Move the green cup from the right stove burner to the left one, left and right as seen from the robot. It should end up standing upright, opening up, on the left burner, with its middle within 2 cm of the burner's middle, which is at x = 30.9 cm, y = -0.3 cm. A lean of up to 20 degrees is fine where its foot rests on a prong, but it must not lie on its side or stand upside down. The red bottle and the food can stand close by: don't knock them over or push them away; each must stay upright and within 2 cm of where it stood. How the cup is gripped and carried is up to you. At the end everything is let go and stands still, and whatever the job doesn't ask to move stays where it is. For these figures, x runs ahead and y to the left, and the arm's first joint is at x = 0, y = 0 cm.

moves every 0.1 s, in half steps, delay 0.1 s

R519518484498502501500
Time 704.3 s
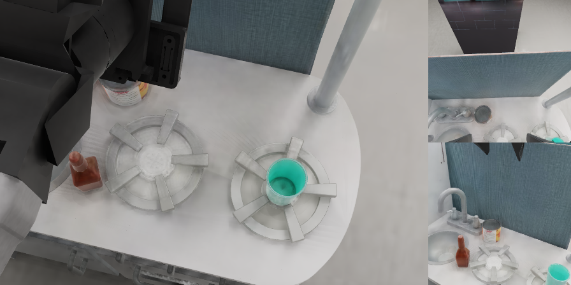C573 R490627315518566573597501475074

R537536469496504501500
R562568446491504502500
R573600429484502504500
R577618423480500505500
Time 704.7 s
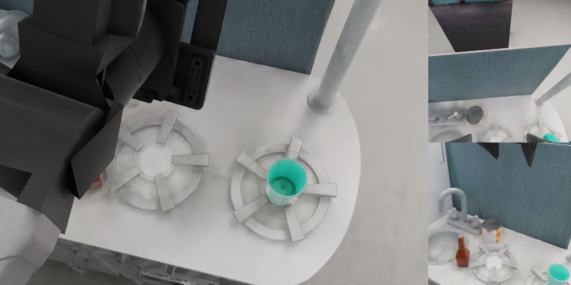C573 R499632308523567571595501468074

R574620427482496505500
R570616434484494504500
R569616438486492505500
R569624446486492505500
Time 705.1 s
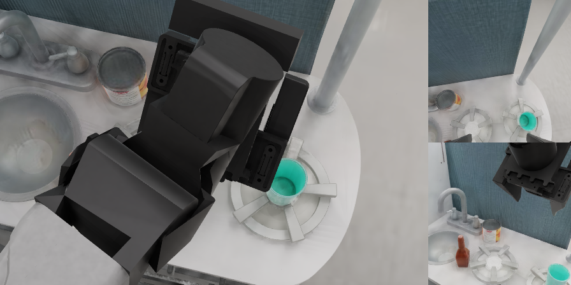C573 R514647295526573564592501462074

R567636450486492507500
R554634461486492507500
R543622472488492505500
R525596490493490502500
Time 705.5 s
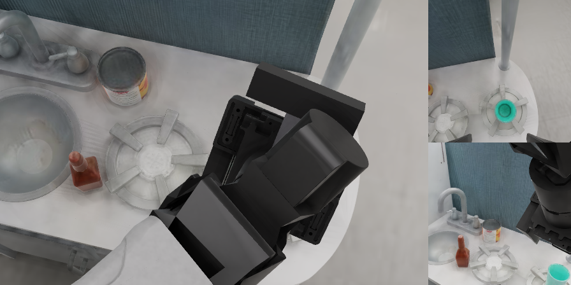C573 R525665287525578558591502459074

R513578499496492501500
R499554502498492501500
R495540496497494503500
R489534493495494505500
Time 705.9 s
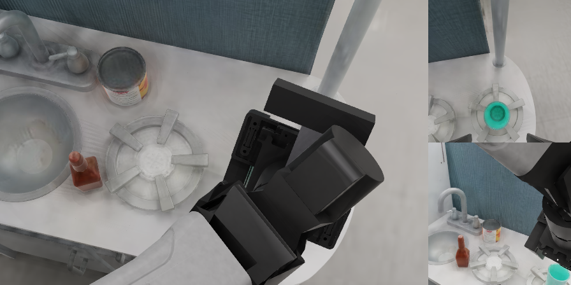C573 R528671288525577558592500461074

R486536490494494507500
R482538489494496509500
R483538487494496509500
R483534487494496509500
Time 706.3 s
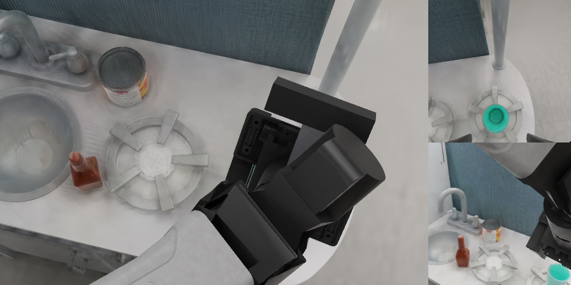C573 R528672288524578558592500462074

R486522490494498507500
R493508496
R497502497
R497502497
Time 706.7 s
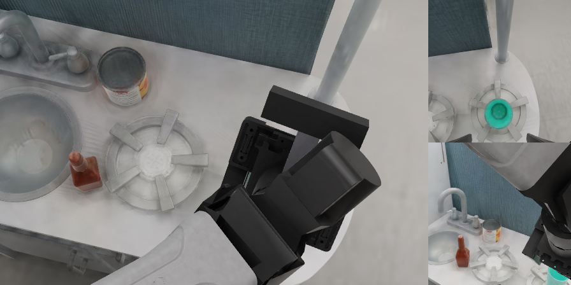C573 R527675288522579557593501463074

R497502497
R497502497
R497502497
R497502497
R497502497
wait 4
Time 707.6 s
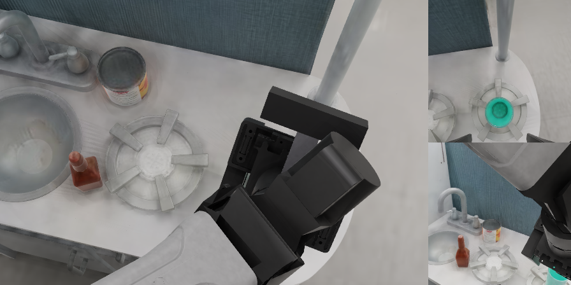C573 R527675287521580557593502463074

hold
R506516510496500501500
R509532521493500502500
R516552531487500503500
R529552547486502498500
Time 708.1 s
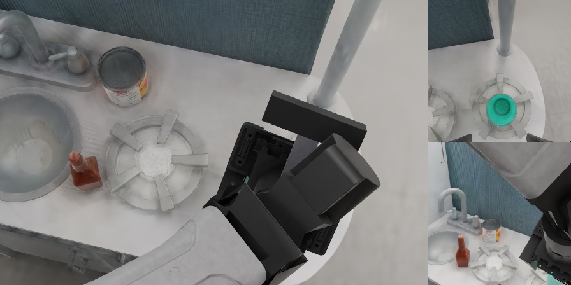C573 R524683286515585551593506464074

R541534555492502492500
R549518555497504489500
R548502546502506486500
R543496541504506486500
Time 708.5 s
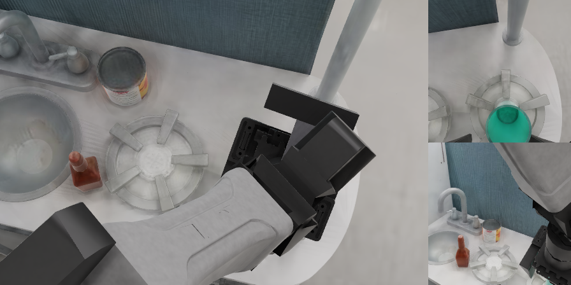C573 R526691291511589545594506465074

R534488534506506487500
R530486529505506489500
R530482529508506488500
R530482529508506488500
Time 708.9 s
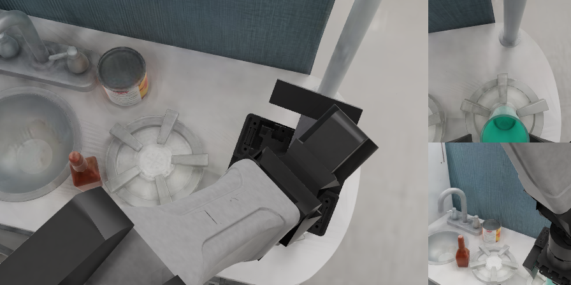C573 R526692291512589544593505465074

R528482528507504489500
R526482528507504489500
R522484525506504491500
R516490517504504493500
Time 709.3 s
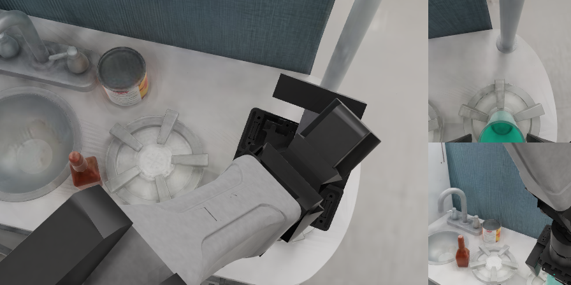C573 R529690294515588546593503464074

R509496506
hold
hold
hold
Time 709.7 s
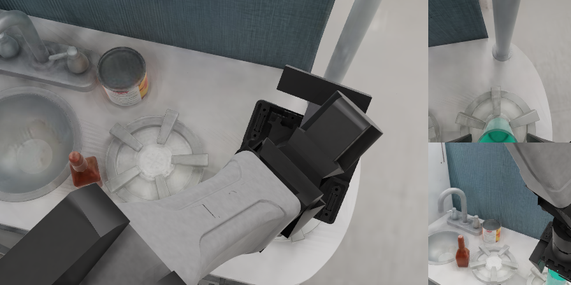C573 R530690295518587546593501462074

hold
R498500499499498502460
R498500499500498500460
R497500497499498502460
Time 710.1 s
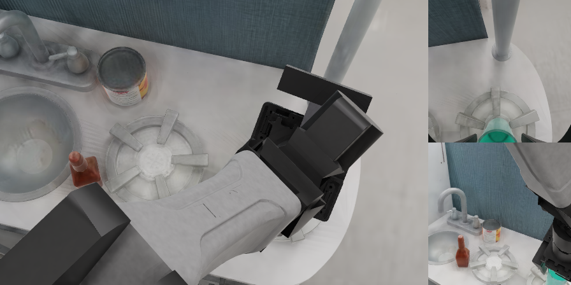C573 R530690295518587546593501462045

R497502497499498502460
R497502497499498502460
R497502495499500502460
R497488495
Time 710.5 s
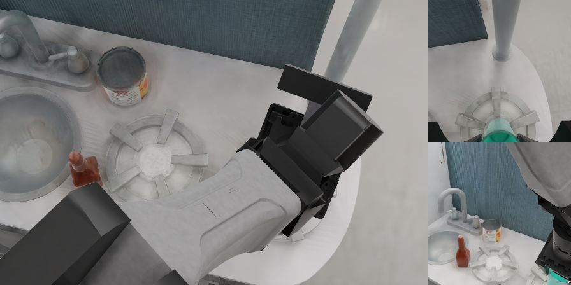C573 R530690295518587546593501462045

R497476495
R484456500500496500490
R468436504502492499490
R430432514503486497490
R400438525505482497490
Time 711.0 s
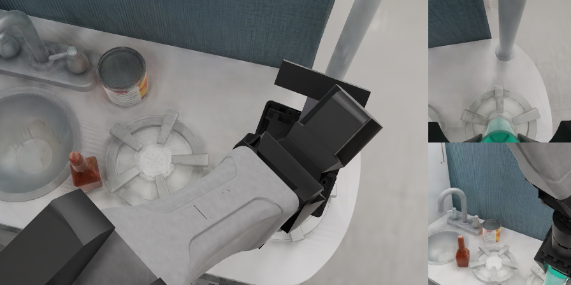C573 R527684296517587547594501465045

R375466526504482499490
R362498512499486504490
R365522503496490505490
R378524508499492502490
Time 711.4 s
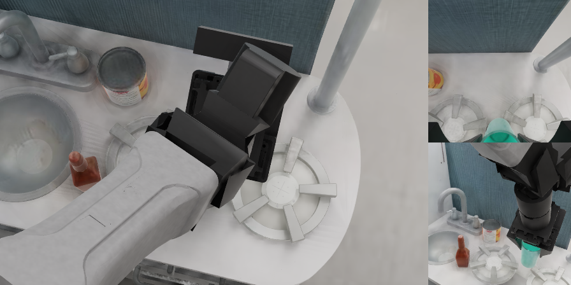C573 R506681303509586550598501480045

R401520515505496497490
R422514520510498494490
R452508518512502495490
R469504514512504495490
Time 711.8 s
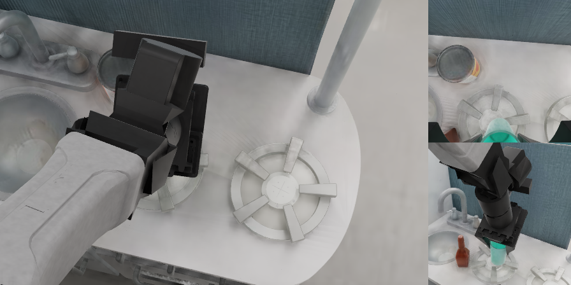C573 R490685305505587549599501487045

R489498509511506497490
R496496505509506496490
R500496500507506498490
R499496498507504498490
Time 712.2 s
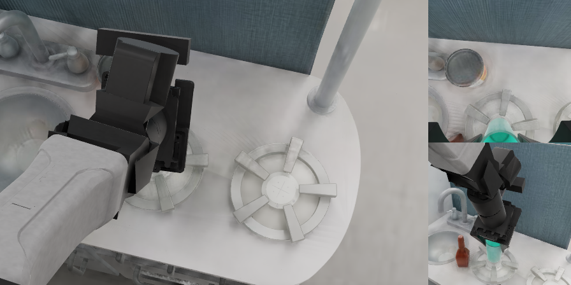C573 R489685306507586551599501486045

R497498495
R498498493
R497496495
R499492502
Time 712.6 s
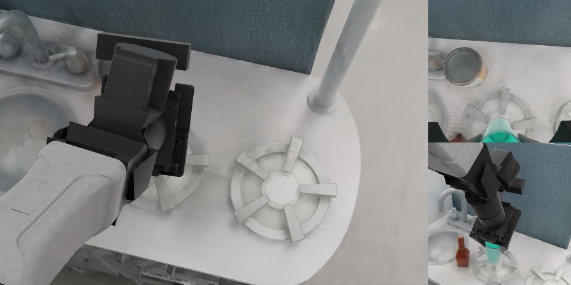C573 R489686305507585552599500485045

R499494504
hold
hold
hold
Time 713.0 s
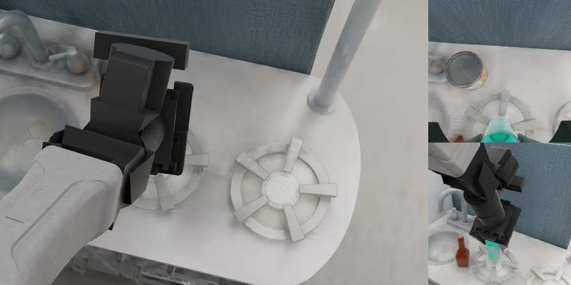C573 R489685306508584554599500485045

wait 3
R502504501
R504508501498502501490
R502514499496502501490
R501520496493502502490
R501524496491500502490
R501530496491500504490
R502530499493500502490
R501524502
